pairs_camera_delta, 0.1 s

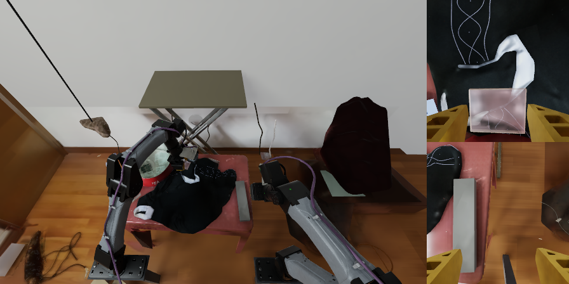R 202 196 729, 1 21 98, 100 -4 0, 61. L -139 106 890, 30 69 65, -28 72 -64, 48. Camera 830, -2 -66 -75

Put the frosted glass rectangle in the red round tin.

R: position x=+0 y=+0 z=+0 rotation rx=+0.1 ry=-0.1 rz=+0.0 grip=+1 | L: position x=-79 y=-39 z=-38 rotation rx=+3.9 ry=-14.6 rz=-11.0 grip=-5
